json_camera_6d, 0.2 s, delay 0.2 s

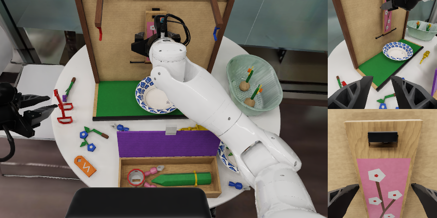R -24 -234 829, -9 -61 79, 100 -3 9, 69. L -293 -16 692, 54 -30 79, 76 58 -31, 23. Camera 847, 6 -53 -84
{"right": {"position": [-0.024, -0.234, 0.829], "rotation": [0.032, -0.793, -0.609, 0.995, -0.031, 0.093], "gripper": 0.069}, "left": {"position": [-0.293, -0.016, 0.692], "rotation": [0.361, -0.762, -0.537, 0.758, 0.575, -0.307], "gripper": 0.023}}

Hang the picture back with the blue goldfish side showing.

{"right": {"position": [-0.026, -0.234, 0.829], "rotation": [0.032, -0.792, -0.609, 0.995, -0.032, 0.094], "gripper": 0.018}, "left": {"position": [-0.293, -0.016, 0.692], "rotation": [0.362, -0.762, -0.537, 0.757, 0.577, -0.308], "gripper": 0.023}}
